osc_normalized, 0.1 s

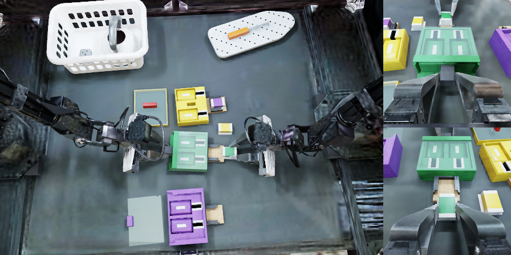R -60 -132 32, 8 81 -59, 100 -9 0, 23. L -45 52 26, -9 -82 -57, -99 10 2, 21. Camera -279 -7 831, 34 -2 -94, -6 -100 0

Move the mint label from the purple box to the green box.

[0.000, 0.000, 0.000, 0.000, 0.000, 0.000, 1.00, 0.000, 0.000, 0.000, 0.000, 0.000, 0.000, 1.00]
